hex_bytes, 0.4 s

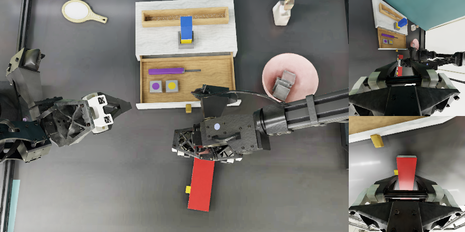R 47 788 105, 0 100 0, 99 0 -15, 48. L -121 564 152, 65 64 40, 71 -71 -1, 41. Camera 804, -3 97 24, 100 4 0

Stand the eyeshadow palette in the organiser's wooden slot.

84F7F15F59C678075B7298008008008008008005C1
